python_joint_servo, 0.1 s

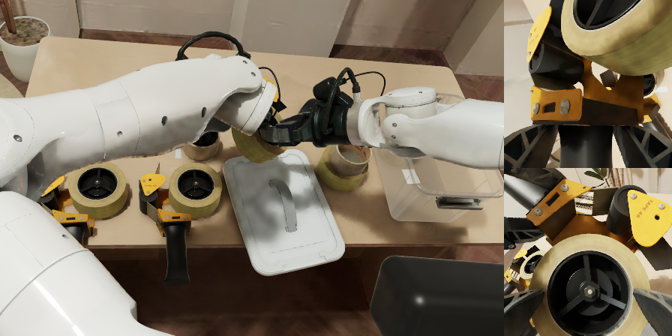R joints 19 -60 -41 -91 125 9 10, 516 52 220, 33 74 -59, 71 -60 -36, 85. L joints -9 -41 15 -106 8 41 -47, 565 159 248, 70 1 -71, -67 37 -65, 44. Camera -33 203 853, 57 -14 -81, 0 -99 17
right.servo_j([0.329, -1.044, -0.711, -1.584, 2.176, 0.165, 0.178])
right.gripper.move(0.085)
left.servo_j([-0.154, -0.719, 0.260, -1.843, 0.141, 0.712, -0.820])
left.gripper.move(0.044)

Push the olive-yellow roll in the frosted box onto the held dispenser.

right.servo_j([0.311, -1.047, -0.707, -1.553, 2.174, 0.182, 0.238])
left.servo_j([-0.154, -0.716, 0.257, -1.845, 0.142, 0.710, -0.816])
left.gripper.move(0.000)
